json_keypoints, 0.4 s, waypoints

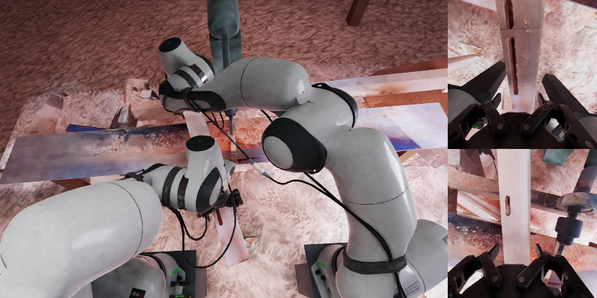R 590 167 92, 2 -1 -100, 25 -97 2, 89. L 177 69 80, -28 -5 -96, 24 -97 -2, 90. Camera 3 -1 910, 45 6 -89, -4 -100 -9
{"right": {"points": [588.6, 168.1, 212.4, 576.6, 219.5, 91.6, 604.3, 113.8, 93.3]}, "left": {"points": [210.4, 75.1, 194.6, 190.0, 16.0, 78.5, 163.2, 122.3, 80.8]}}

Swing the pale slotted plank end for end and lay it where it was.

{"right": {"points": [586.2, 171.6, 197.0, 573.4, 224.5, 76.8, 600.6, 118.3, 77.2]}, "left": {"points": [213.7, 71.6, 193.3, 194.1, 9.3, 78.7, 166.2, 115.3, 78.2]}}
